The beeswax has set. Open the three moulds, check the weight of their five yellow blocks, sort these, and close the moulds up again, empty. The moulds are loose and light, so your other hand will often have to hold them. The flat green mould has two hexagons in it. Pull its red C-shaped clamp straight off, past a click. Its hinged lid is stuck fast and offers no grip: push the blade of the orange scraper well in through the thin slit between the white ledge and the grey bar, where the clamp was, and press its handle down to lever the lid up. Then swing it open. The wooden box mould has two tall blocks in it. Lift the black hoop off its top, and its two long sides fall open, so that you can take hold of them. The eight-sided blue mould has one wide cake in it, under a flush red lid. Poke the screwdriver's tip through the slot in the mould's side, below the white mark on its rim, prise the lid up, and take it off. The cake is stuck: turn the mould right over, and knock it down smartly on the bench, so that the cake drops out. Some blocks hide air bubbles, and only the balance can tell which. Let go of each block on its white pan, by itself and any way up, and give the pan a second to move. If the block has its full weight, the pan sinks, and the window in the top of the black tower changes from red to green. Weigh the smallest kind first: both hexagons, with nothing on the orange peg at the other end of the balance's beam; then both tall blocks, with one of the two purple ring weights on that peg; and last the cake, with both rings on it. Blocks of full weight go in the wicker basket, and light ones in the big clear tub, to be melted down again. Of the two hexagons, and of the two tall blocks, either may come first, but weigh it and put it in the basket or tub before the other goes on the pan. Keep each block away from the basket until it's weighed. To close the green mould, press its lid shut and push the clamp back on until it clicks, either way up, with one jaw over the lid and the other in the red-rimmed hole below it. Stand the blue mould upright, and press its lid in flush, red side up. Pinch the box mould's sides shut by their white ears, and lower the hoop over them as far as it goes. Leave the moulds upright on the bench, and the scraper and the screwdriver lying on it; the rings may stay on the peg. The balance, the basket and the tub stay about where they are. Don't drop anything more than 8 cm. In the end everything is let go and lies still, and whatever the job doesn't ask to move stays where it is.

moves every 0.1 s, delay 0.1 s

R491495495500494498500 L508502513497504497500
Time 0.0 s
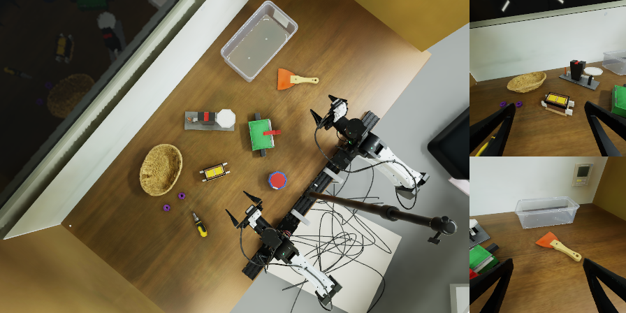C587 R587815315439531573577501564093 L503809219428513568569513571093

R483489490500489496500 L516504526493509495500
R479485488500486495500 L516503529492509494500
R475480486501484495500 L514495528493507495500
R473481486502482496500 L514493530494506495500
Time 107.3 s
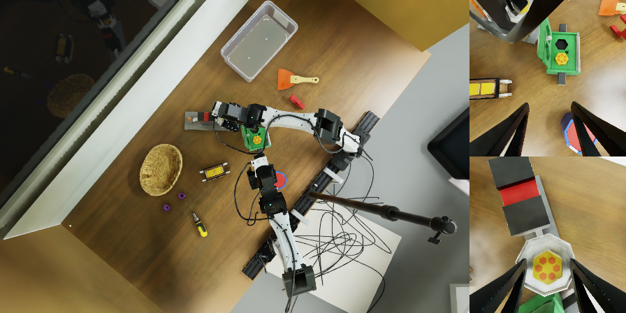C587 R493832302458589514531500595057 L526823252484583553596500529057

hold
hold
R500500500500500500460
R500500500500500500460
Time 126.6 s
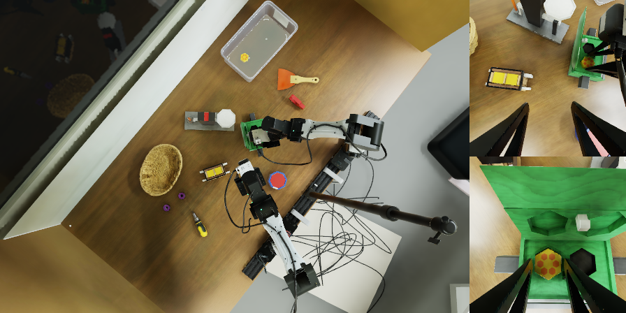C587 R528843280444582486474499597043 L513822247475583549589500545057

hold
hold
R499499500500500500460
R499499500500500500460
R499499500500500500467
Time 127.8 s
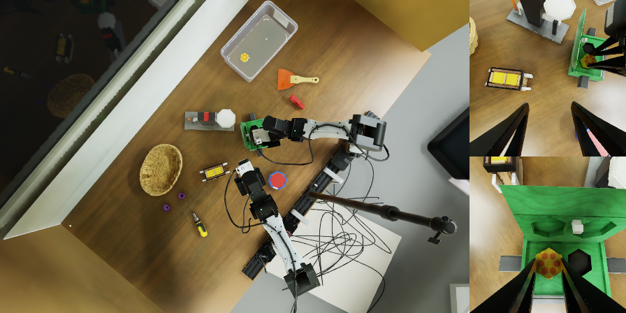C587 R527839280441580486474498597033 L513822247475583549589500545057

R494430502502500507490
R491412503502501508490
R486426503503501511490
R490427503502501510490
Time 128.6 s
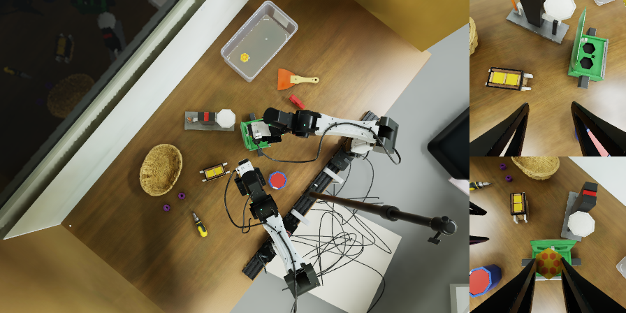C587 R521805282439578489480498598033 L513822247475583549589500545057

R471494527499522498490
R471494528500523498490
R469489530500524499490
R470488528500521501490
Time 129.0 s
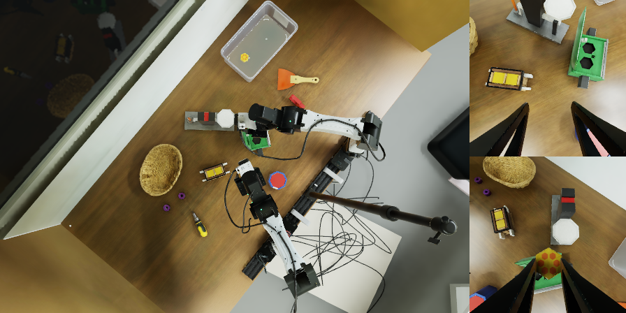C587 R510804289442581499499500600033 L513822247475583549589500545057

R471494528500522501490
R470498529500523500490
R472498527501521500490
R480511522501518500490
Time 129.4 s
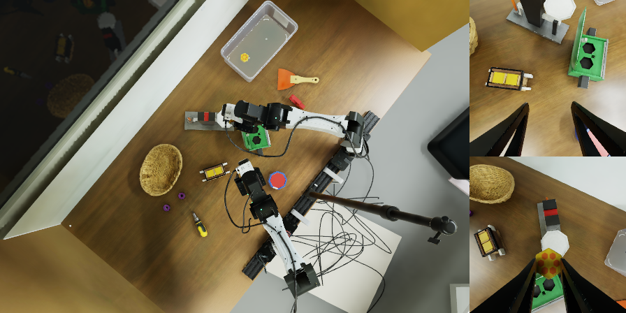C587 R499805296444582509518501598033 L513822247475583549589500545057

R487521517501514500490
R488528515501512500490
R493527512501509499490
R499531509501507498490
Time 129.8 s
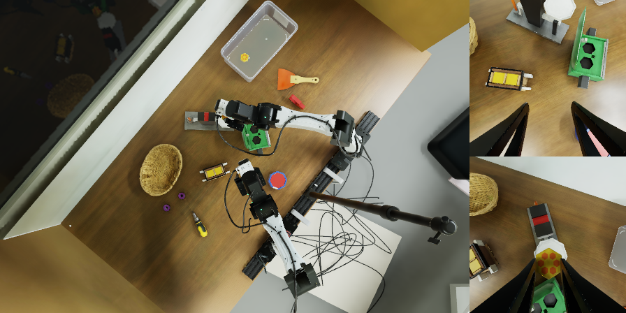C587 R493812300445582515529502596033 L513822247475583549589500545057

R501529507502505499490
R502526506502504499490
R503524505501503498490
R503521505501503498490
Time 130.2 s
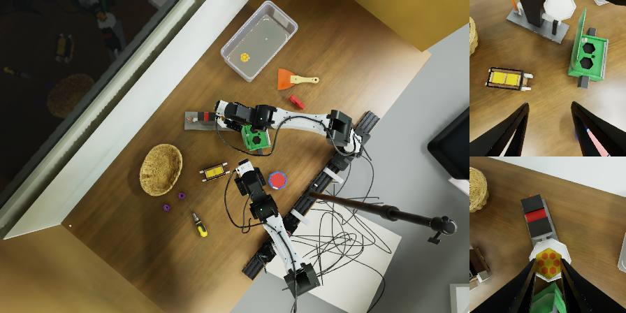C587 R493820301446582516531502595033 L513822247475583549589500545057

R502517505501503498490
R502515505501503499490
R501513505501503499490
R502513505501503499490
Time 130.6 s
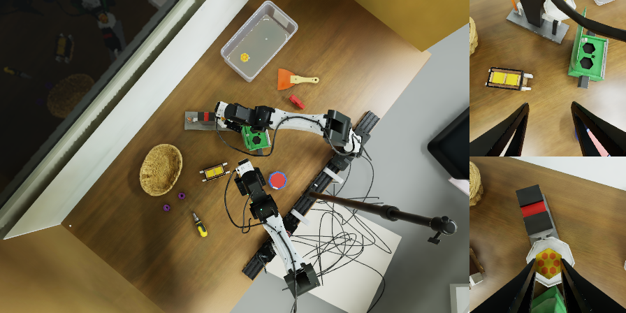C587 R493825301446583516531502595033 L513822247475583549589500545057

R502512505501503499490
R502511504501503499490
R502510505501503499490
R502508505501503499490
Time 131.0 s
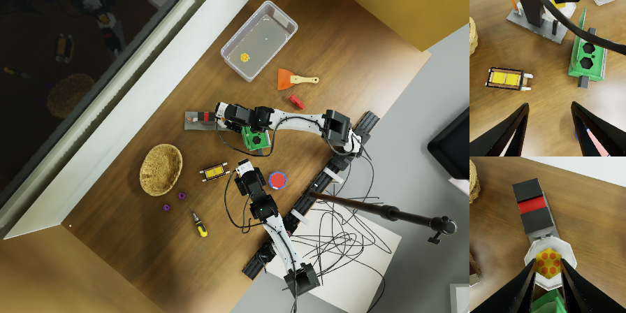C587 R493827301446583516531502595033 L513822247475583549589500545057

R502506505501503499490
R502505505501503499490
R502505504502503499490
R502505505501503499490
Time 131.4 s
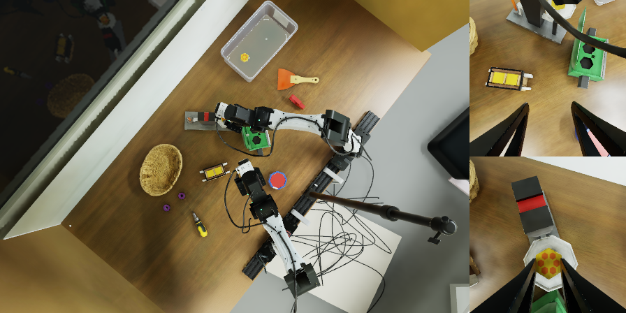C587 R493828301446583516531502595033 L513822247475583549589500545057

R502504504501503499490
R501503503
R501501503
hold
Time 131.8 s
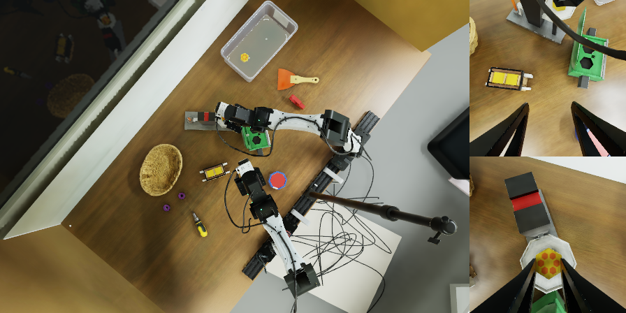C587 R493829302447583518533501594033 L513822247475583549589500545057

hold
R500500500500500500525
R500500500500499500525
R500500500500499500521
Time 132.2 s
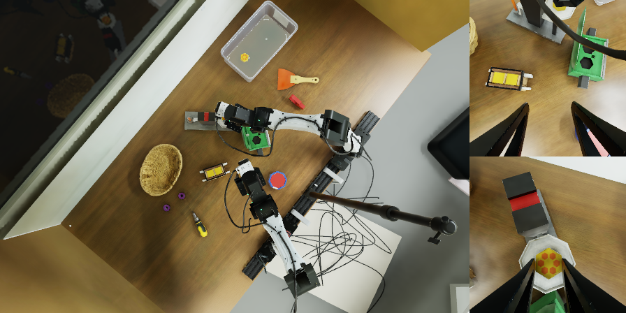C587 R493829302447583518533500594036 L513822247475583549589500545057

hold
hold
hold
R499486500501500503500
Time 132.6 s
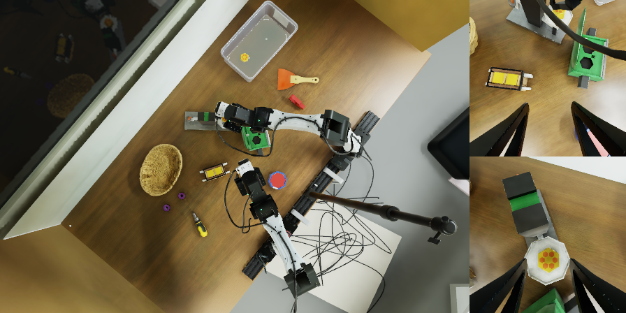C587 R493829302447583518533500594057 L513822247475583549589500545057

R499473500501500505500
R499474500501500505500
R499474500501500505500
R499474500501500505500
R499475500501500505500
R499474500501500505500
R499475500501500505500
R499477500501500504500
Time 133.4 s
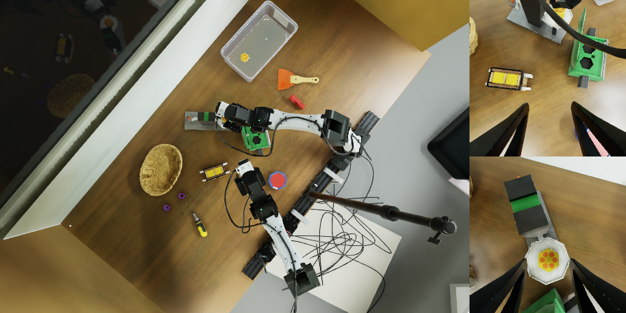C587 R493827302446582519533501594057 L513822247475583549589500545057

R499485500
R500495500
hold
hold
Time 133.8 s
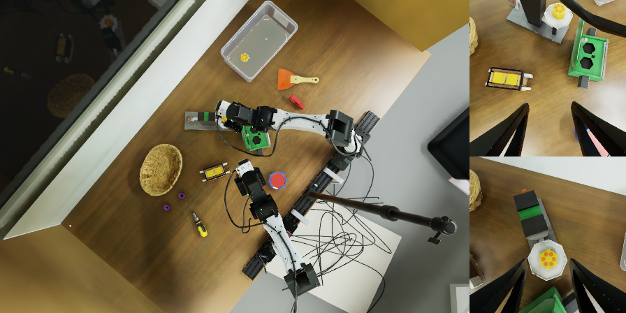C587 R493823302444581519533501594057 L513822247475583549589500545057

hold
hold
R498499500
R498499500
R498498500
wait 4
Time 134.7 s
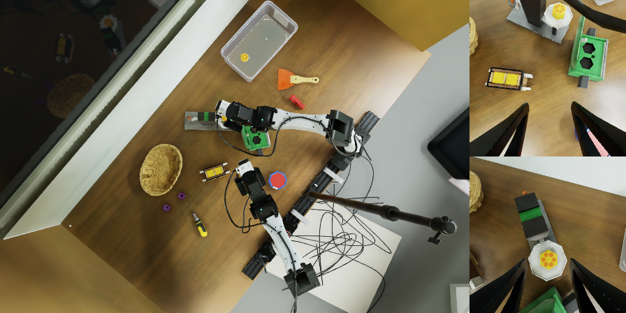C587 R493822302444580519533501594057 L513822247475583549589500545057

hold
R513488508500502499500 L500478511501498501500
R526475516500505498500 L500456522501496501500
R533473524500508500500 L493455538504491501500
R534474530501510504500 L487469546506486501500
R538490529501510502500 L485491542503483498500
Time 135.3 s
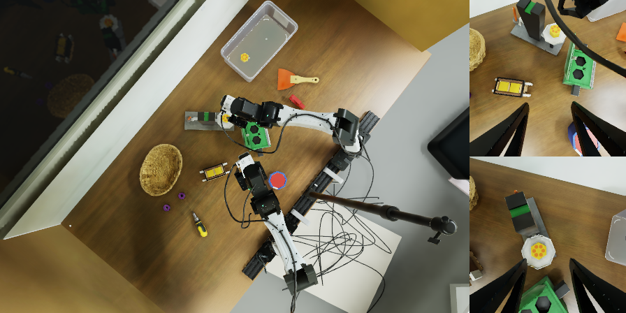C587 R499816307446581522538500593057 L512812254473582550588499548057

R530506520499508499500 L488496531502485498500
R531511518499507498500 L487494531502485499500
R534510519499508498500 L487493534502484499500
R539505524499509499500 L487496539502483498500
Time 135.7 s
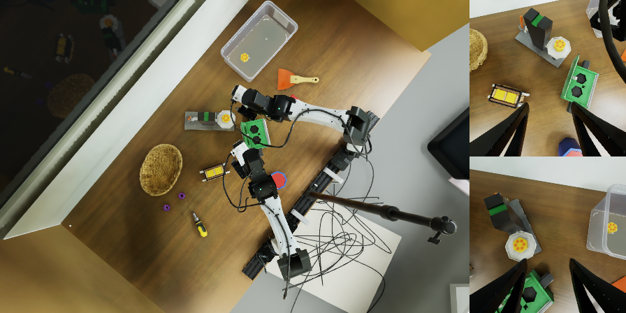C587 R507814314447581526545500589057 L509811263469583547582497558057

R530501520499508500500 L490500528501486499500
R531502519499508500500 L490499529501485499500
R534506518499508499500 L488497533501484499500
R539508522499509499500 L487496541503483499500
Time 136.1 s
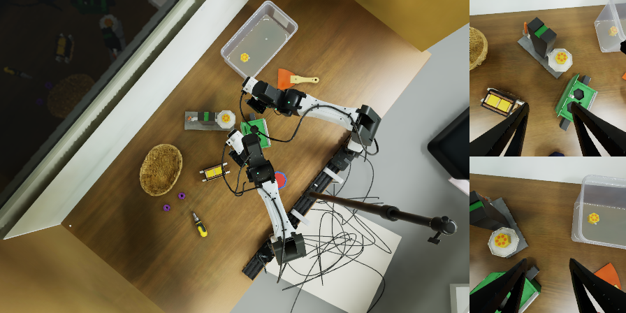C587 R517813321450581531552500585057 L505811273465583543573496568057

R530507517499507499500 L490499530502486499500
R528513515499506499500 L490499530502485499500
R528521514499506499500 L488498535502483499500
R532527516498507498500 L487499542503482499500
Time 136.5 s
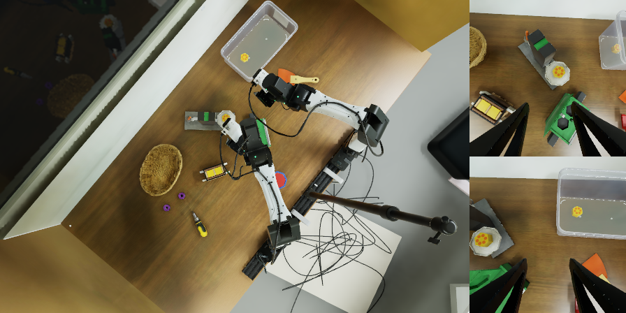C587 R527814330453581536560500580057 L501810285461584538561493579057

R524521510498504498500 L487508541502482499500
R514513502 L487514540501481499500
R506506497 L488518538501482499500
R504505496 L490524526500486499500
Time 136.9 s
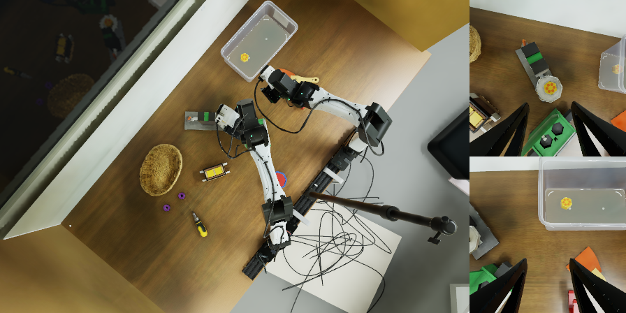C587 R533819334457582537565500576057 L497813298457585531547492588057

R504506496 L492527513499490500500
R504507496 L493525504498493500500
R503506497 L493521502498495500500
R502503498 L493519502498496501500
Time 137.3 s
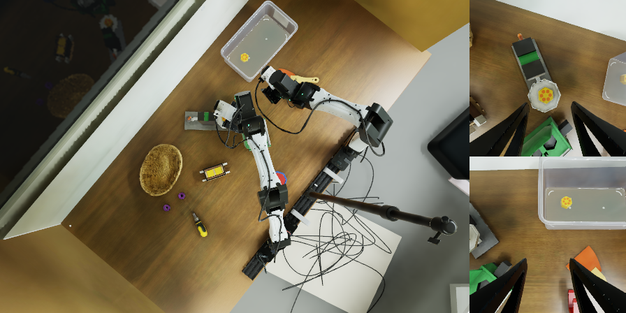C587 R534819333457582537565499576057 L495820302456586526539492592057

L494518502498496501500
L494519501498497501500
L493519501498497501500
L493519499497497500500
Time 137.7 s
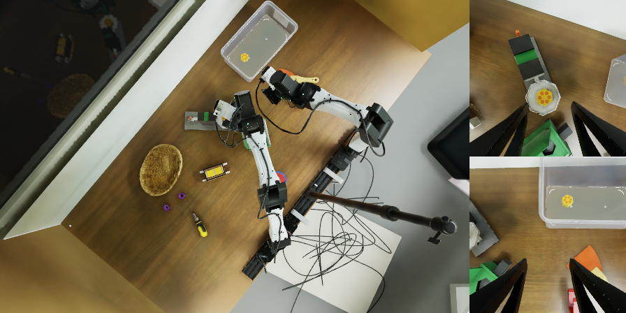C587 R534820333456582536564500577057 L494822304456586526538492592057

L494523496495497500500
L493524497495497500500
L495519497496497500500
L495515497497497500500
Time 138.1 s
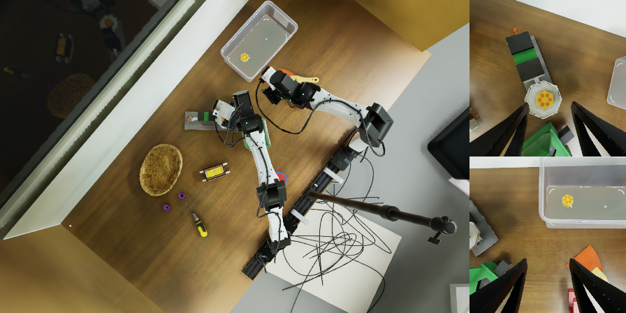C587 R534820333456582536564500577057 L494825304456587525537493592057

L495511498498497501500
L495511498498498501500
L496511498498498501500
L496511497497498501500
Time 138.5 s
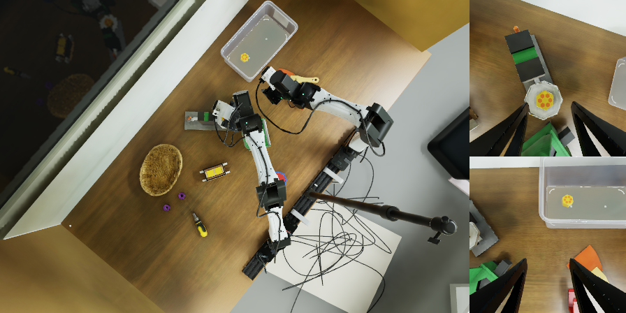C587 R534820333456582536564500577057 L493826304456587524537493593057

L497511497497498500500
L497510497
L498504498
L499498499
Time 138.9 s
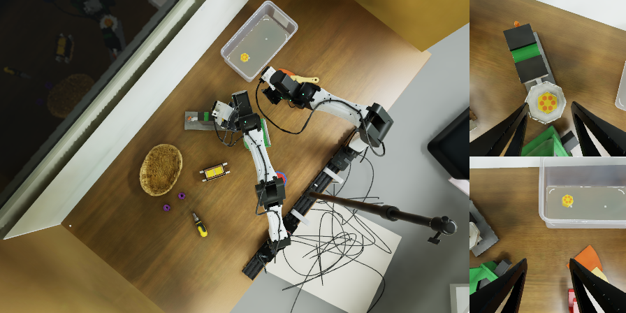C587 R534820333456582536564500577057 L493829303456587521535495593057

L500497500
L501497500
L501497501
L500497502
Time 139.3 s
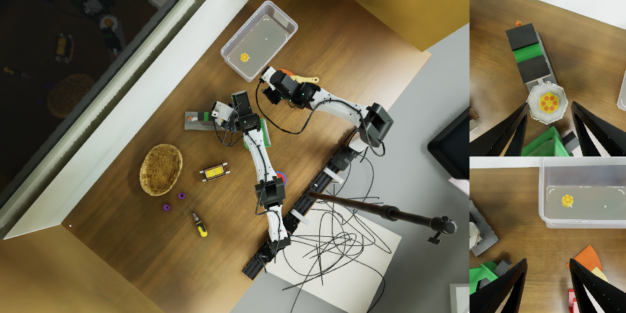C587 R534820333456582536564500577057 L492829303456587521535496594057

L500497502
L500497502
L500497502
L500498502
L501498501
L501499501
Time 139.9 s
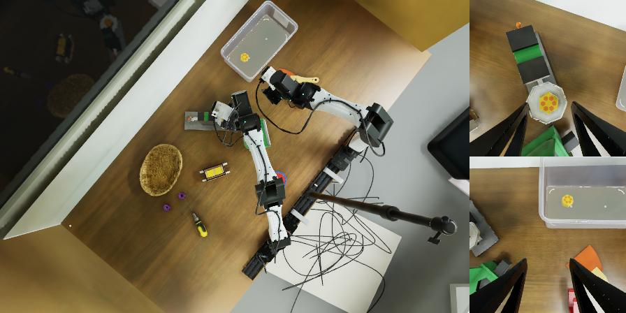C587 R534820333456582536564500577057 L492829303456587521535495594057

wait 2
L503508502499501500500
L505514503497501500500
L505518503496502499500
L504517502497501499500
L504514501497501499500
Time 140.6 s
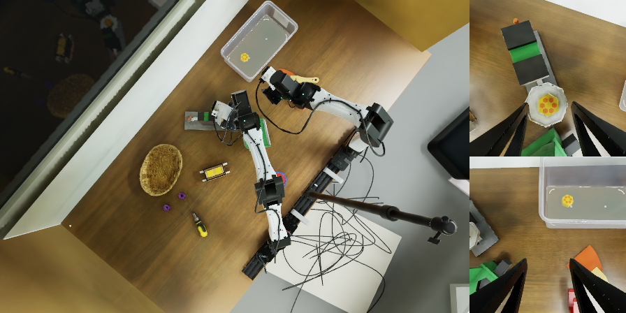C587 R534820333456582536564500577057 L492832303456588519535497594057

L504511500
L504512500497501499500
L505514500497501499500
L505516500497501499500
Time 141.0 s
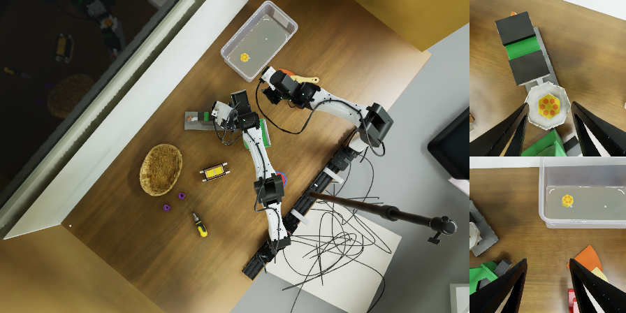C587 R534820333456582536564500577057 L492834303457588518535498594057

L504515500497501499500
L504512500
L505509501
L504506501
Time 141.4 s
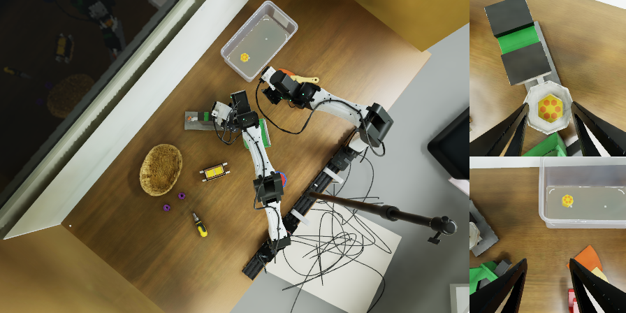C587 R534820333456582536564500577057 L492837303457589516535500594057

L504505501
L504505501
L504505501
L504505501
L504504501
L503502501
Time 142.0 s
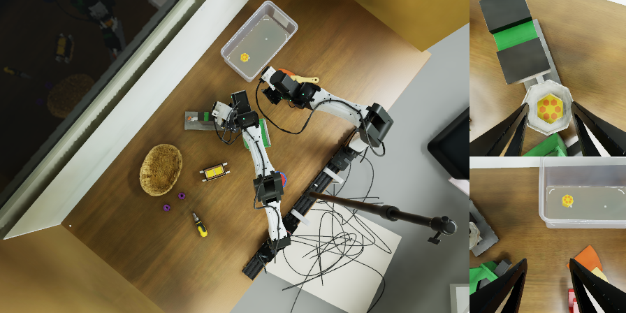C587 R534820333456582536564500577057 L493838303458589516535501594057

hold
hold
hold
L500501499500501500460
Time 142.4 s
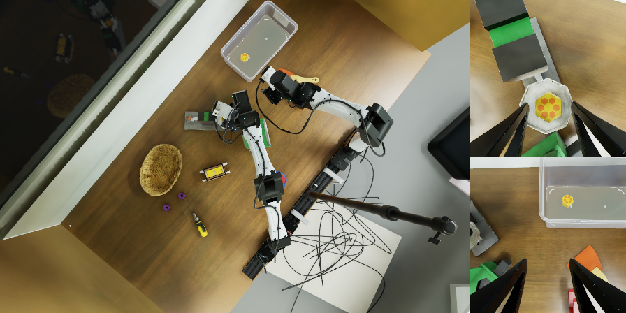C587 R534820333456582536564500577057 L493838303458589516536501593057

L500501499500500500460
L500501498499500500464
L500502497499500500467
L500501497499500500467
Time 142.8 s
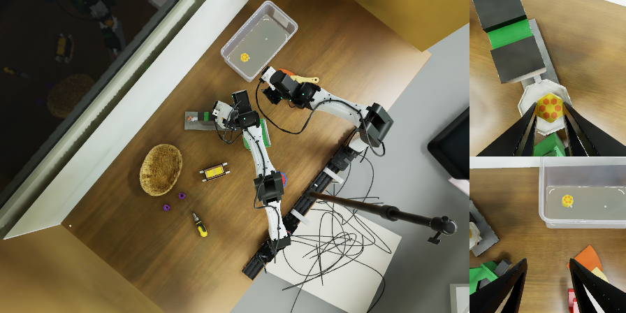C587 R534820333456582536564500577057 L493838304457589516536500593033

L501501497499500500467
L500488497502500501490
L501474497504500501490
L500466497506500501490
L500459500508500502490
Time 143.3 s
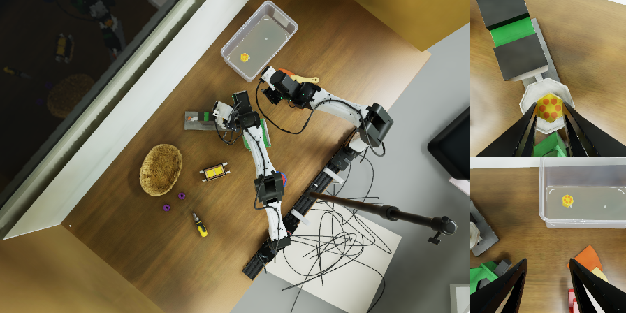C587 R534820333456582536564500577057 L494838303457589516536500593033

L499449505511500503490
L498443508512500503490
L497428506514500505490
L497412506517500506490
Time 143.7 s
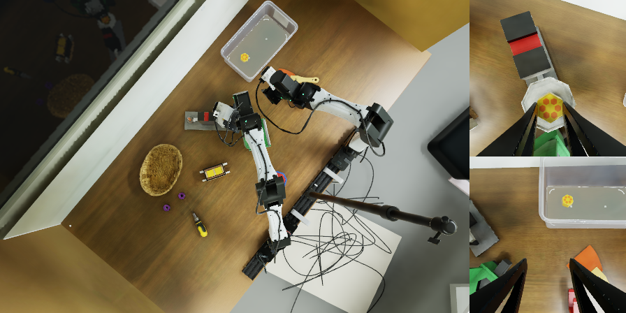C587 R534820333456582536564500577057 L494832302456588519536498593033

L497419507516500506490
L483416498517499507490
L471420487515497507490
L463436478511498506490
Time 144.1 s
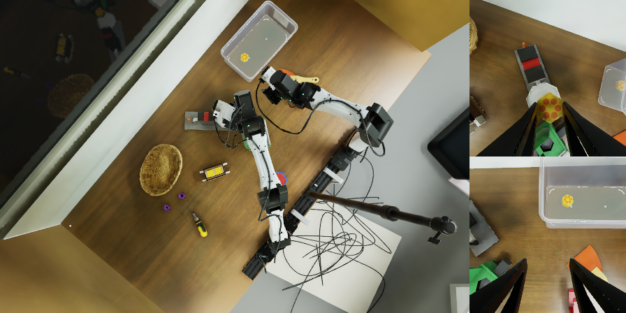C587 R534820333456582536564500577057 L493814303453584528536489593033

L456451472508498506490
L458465470505499505490
L474478478502501503490
L476482480501502502490
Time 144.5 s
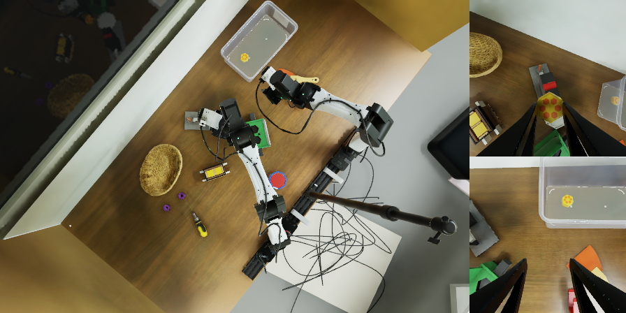C587 R534820333456582536564500577057 L480805294448580530532486594033

L473481478502503502490
L467478474503503503490
L471474477503502504490
L472474477503502504490
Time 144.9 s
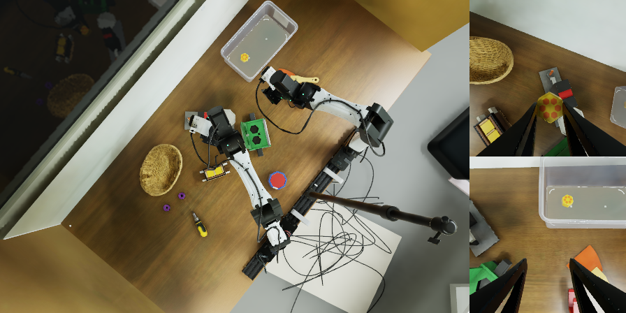C587 R534820333456582536564500577057 L471806287448581527532489594033

L471476477503503504490
L469478475502503504490
L472478477502502504490
L472479478502502504490
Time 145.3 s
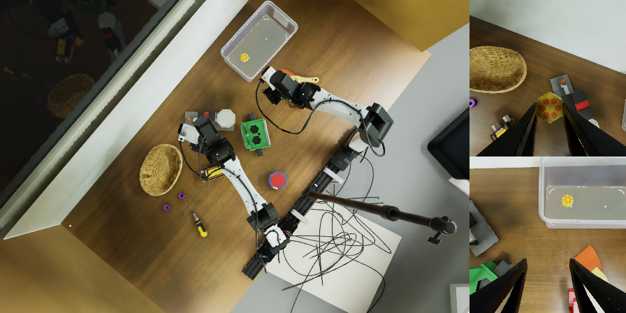C587 R534820333456582536564500577057 L461806279447581526531491594033

L471480478502503503490
L468482476502503503490
L472482479502503503490
L471482481502503504490
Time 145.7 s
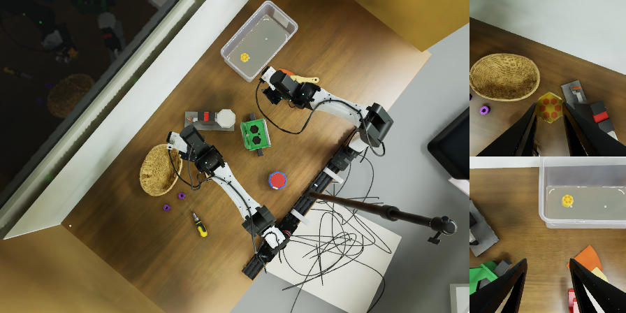C587 R534820333456582536564500577057 L453806273447581524531492595033

L469482482502503504490
L464483481502503505490
L467482485503502505490
L467485485502503504490
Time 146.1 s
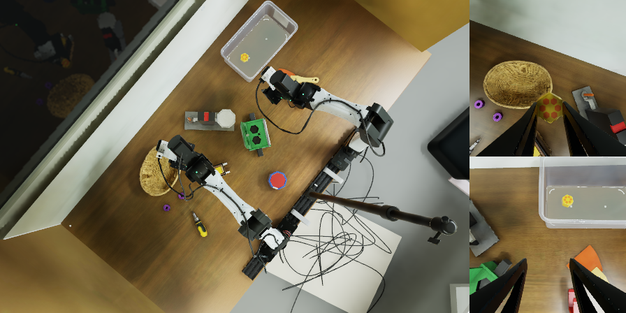C587 R534820333456582536564500577057 L443805264445581523531494595033

L466489483501503503490
L463490478500503503490
L470490481500503502490
L469491482500503503490
